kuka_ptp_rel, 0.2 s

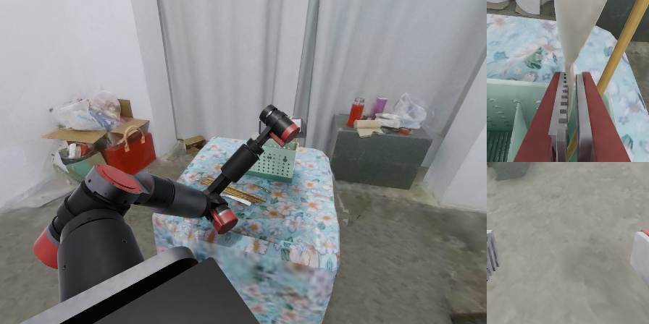R joints 112 -79 -85 -76 17 54 -9, 601 -389 -164, 72 2 -69, 0 -100 -3, 70. L joints -133 -74 101 -97 9 88 -43, 694 584 186, 74 38 -55, 55 -81 19, 4. Torso joints 132. Base. Head 53 31. Camera 76 42 551, 51 69 -51, 81 -59 1

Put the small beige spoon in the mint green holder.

L: PTP_REL {A1 0.94, A2 0.00, A3 -0.17, A4 -0.27, A5 0.24, A6 -0.95, A7 -0.18}
L: GRIP(0.0)
